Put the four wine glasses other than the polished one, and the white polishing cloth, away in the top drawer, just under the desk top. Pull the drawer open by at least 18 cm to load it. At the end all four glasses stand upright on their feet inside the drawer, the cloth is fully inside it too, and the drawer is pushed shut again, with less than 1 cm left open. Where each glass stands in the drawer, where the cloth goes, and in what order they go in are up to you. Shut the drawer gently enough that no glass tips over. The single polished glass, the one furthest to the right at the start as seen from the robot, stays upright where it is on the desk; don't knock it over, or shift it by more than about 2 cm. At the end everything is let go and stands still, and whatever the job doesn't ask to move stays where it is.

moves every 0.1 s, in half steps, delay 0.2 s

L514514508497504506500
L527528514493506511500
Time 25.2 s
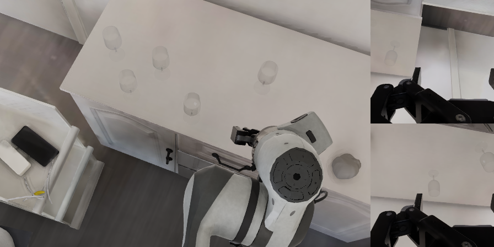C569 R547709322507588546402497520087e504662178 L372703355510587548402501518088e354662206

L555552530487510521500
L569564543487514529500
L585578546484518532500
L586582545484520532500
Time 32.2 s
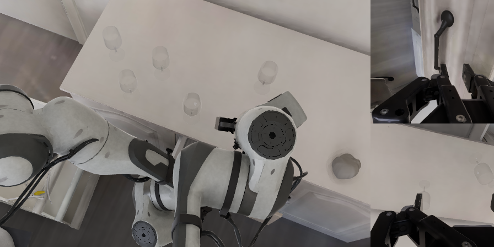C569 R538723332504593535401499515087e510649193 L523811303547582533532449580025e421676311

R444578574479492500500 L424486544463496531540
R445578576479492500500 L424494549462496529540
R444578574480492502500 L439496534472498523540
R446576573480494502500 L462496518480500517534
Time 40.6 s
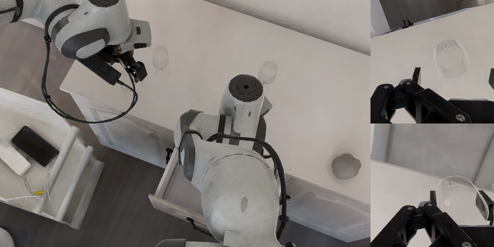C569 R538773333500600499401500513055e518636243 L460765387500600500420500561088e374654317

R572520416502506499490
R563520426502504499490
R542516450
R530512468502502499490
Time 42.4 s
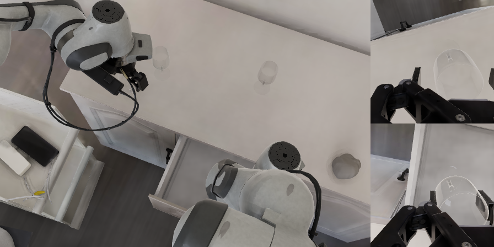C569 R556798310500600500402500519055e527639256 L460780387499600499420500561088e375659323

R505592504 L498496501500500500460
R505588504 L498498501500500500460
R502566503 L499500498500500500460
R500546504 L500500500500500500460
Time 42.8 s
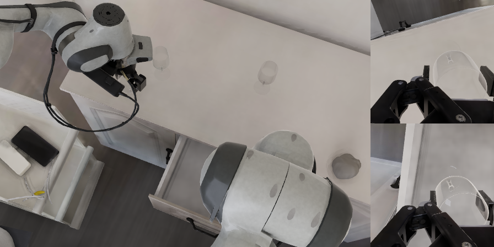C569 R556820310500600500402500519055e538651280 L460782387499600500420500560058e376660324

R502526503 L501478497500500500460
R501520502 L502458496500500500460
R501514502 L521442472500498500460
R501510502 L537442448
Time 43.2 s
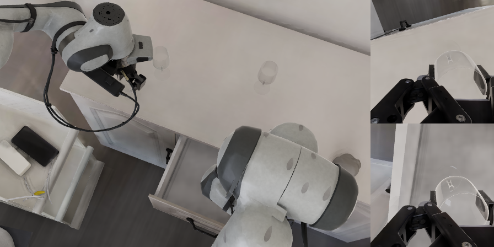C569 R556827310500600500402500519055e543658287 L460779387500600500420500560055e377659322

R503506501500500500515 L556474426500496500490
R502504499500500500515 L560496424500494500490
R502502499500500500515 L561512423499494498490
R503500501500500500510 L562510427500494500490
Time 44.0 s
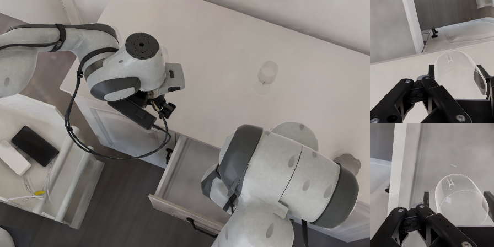C569 R557824311500600500402500519070e541655283 L484774357500600499417501555055e387654313

R523386503497502499517 L563508426500494500490
R546388508498504501517 L564508428
R579404516498504501515 L565508429502494499490
R597416515497504499506 L565508429501494502490
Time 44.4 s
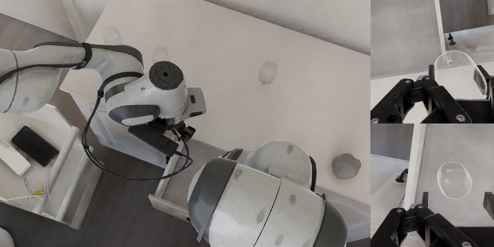C569 R561802313500600500402500520081e531642266 L497775341500600499415501552055e395655311

R600424520 L564508428501494502490
R593424524498504501500 L565508429
R599432523 L564508430502494499490
R606440524500504500500 L563508429500494500490
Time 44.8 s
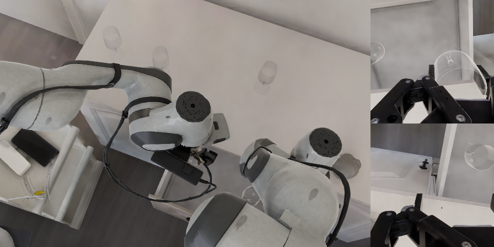C569 R581785317500600500403500523087e530638253 L511777325500600499413500549055e404659308

R616466527500506500500 L563508429500494500490
R619482533 L564508430
R609498529499504503500 L551506449501496502490
R594498526 L537504464
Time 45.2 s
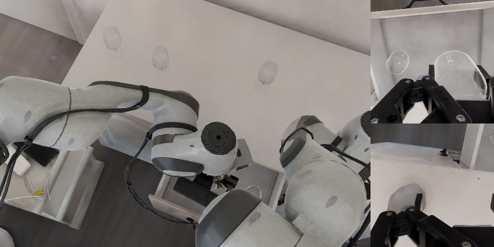C569 R605776322501600500403501526087e534640256 L523778309500600499411501546055e413663305

R559498519 L520502486
R541498511498502501500 L511502491
R515500505 L505502497
R505502504 L504500500
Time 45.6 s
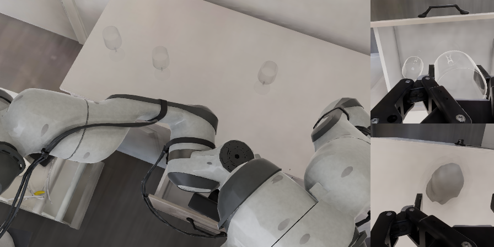C569 R620775325500600500404500528087e540644265 L528779304499600499411500545055e418666303

hold
hold
hold
hold
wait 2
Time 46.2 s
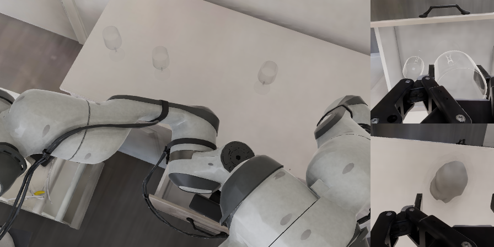C569 R620775326500600499404500528087e541645267 L529779303499600499411500545055e419667303

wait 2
R501518502 L500520500502498499490
R501538502 L500538500
R501556502 L502570499
R503558501 L501586502
R503556501 L501594502
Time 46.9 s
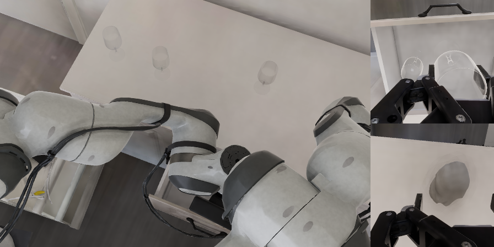C569 R620782326500600499404500528087e543647270 L529787303499600500410499544055e421670304

R500558500 L504594500
R501548502 L504590500
R501536502 L505592501
R503514501503500501460 L504588502
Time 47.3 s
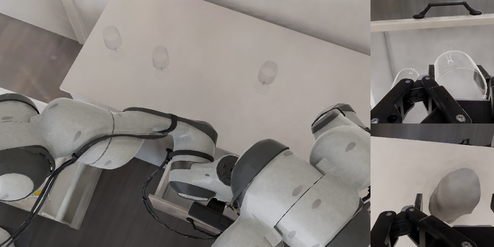C569 R620793326500600499404500528087e546651275 L528804303499600500410499544055e426678305

R500504500503500501460 L504584502
R500498500502498499460 L503562501
R497498499500498500460 L504542500
R497500499500500500460 L504522502
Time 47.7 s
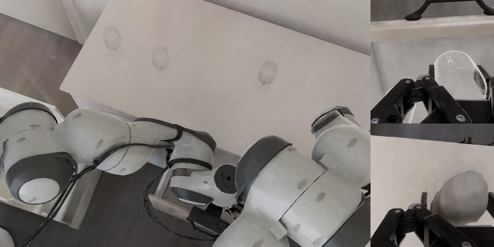C569 R621796326500600500404500528066e548653277 L528825303499600500410499544055e432689306

R498502497498500501460 L504516502
R499488498500500500460 L503512501
R499474498500500500460 L502508499
R499454498 L500502500500500500516
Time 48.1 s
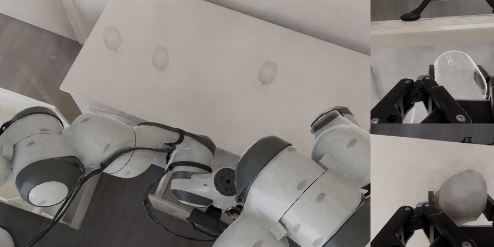C569 R620796326500600500404500528060e547652276 L529829303499600500410499544055e434693305

R499446498 L500502500500500500516
R499456498 L500502500500500500516
R500470500 L500500500499500498511
R502488499 L500478500
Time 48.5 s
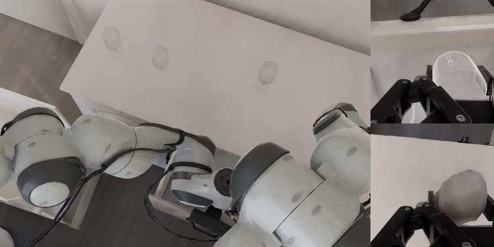C569 R620787326500600500404500528060e545649273 L529829303499600500410499544064e434693305

R500494500 L498456501
L496414500
L494390501
R486498499500498500490 L478388534499502503517
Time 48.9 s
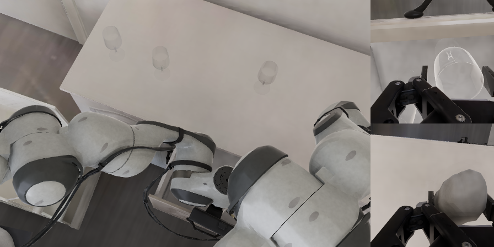C569 R620785326500600500404500528060e544648271 L530821304501600500410500544071e431687305

R471498498 L462402566498504501517
R436500498500494500490 L452430595496506500515
R413502498499490498490 L446444601497508499506
R384504496501488497490 L447448600498508501500
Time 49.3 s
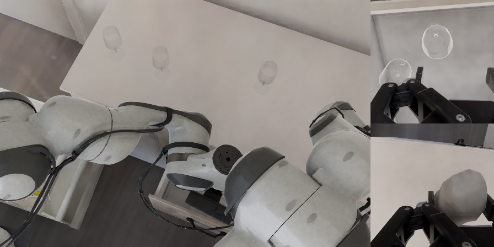C569 R614785326499600500403499526060e541646269 L524800317500600501411500546088e422674307

R375504496502486499490 L451444598498508501500
R371504494502486499490 L450442601498506501500
R372504496502488499490 L451444603497506499500
R372504496501488497490 L451446603497508499500
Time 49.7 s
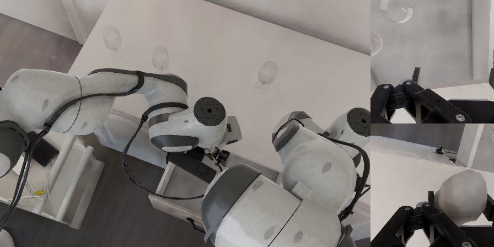C569 R588786325499600499401499516060e533641262 L514789340500600501414499550088e412667312

R372504496500486500490 L451444603498508501500
R375504496500486500490 L453444602498508501500
R373504497502486499490 L455444601498508501500
R382514497502488499490 L452446604497508499500
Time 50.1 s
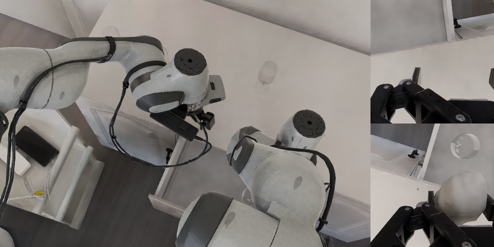C569 R564787324499600499400499506060e527638255 L505779360500600500416500554088e405664315

R392522498502490499490 L451450607497508499500
R431526501502494499490 L452464609499508498500
R457526502502496499490 L453476611500508500500
R488516503 L457490601498506501500
